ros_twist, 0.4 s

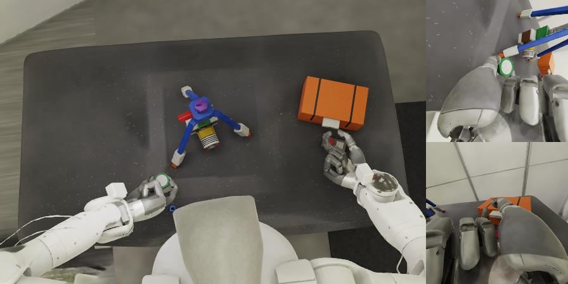R 424 -364 116, 92 21 34, -4 -81 59, 18, tips -45 -84 193, -43 -107 192, -23 -77 97, -4 -81 91, 15 -88 82. L 336 153 98, 85 -28 -45, -29 -96 6, 41, tips -47 73 199, -46 125 199, -21 75 100, -1 76 94, 18 83 84. Camera 75 26 1538, 24 -2 -97, -10 -100 0

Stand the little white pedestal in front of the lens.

right_twist: {linear: {x: 0.001, y: 0.000, z: 0.010}, angular: {x: -0.15, y: -0.06, z: 0.08}}
right_gripper: {position: 0.010}
right_thumb: {thumb_x: 0.002, thumb_y: -0.005, thumb_z: -0.003}
right_index: {index_x: 0.002, index_y: 0.006, index_z: -0.003}
right_middle: {middle_x: 0.000, middle_y: 0.000, middle_z: 0.000}
right_ring: {ring_x: 0.000, ring_y: 0.000, ring_z: 0.000}
right_little: {little_x: 0.000, little_y: 0.000, little_z: 0.000}
left_twist: {linear: {x: 0.006, y: -0.050, z: 0.000}, angular: {x: -0.01, y: 0.01, z: -0.07}}
left_gripper: {position: 0.027}
left_thumb: {thumb_x: 0.000, thumb_y: 0.000, thumb_z: 0.000}
left_index: {index_x: 0.000, index_y: 0.000, index_z: 0.000}
left_middle: {middle_x: 0.000, middle_y: 0.000, middle_z: 0.000}
left_ring: {ring_x: 0.000, ring_y: 0.000, ring_z: 0.000}
left_little: {little_x: 0.000, little_y: 0.000, little_z: 0.000}
